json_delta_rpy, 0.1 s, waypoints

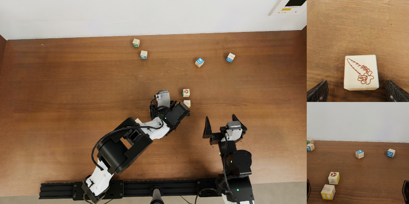R 244 -232 182, 99 5 -11, 5 -100 0, 100. L 372 -11 15, 75 18 -63, 19 -98 -5, 65. Camera 57 22 929, 33 -1 -94, -3 -100 0

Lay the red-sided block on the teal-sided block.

{"left": {"position": {"x": 13.9, "y": -4.4, "z": 2.0}, "rotation": {"roll": -1.6, "pitch": -0.5, "yaw": 0.3}, "grip": 0.66}}
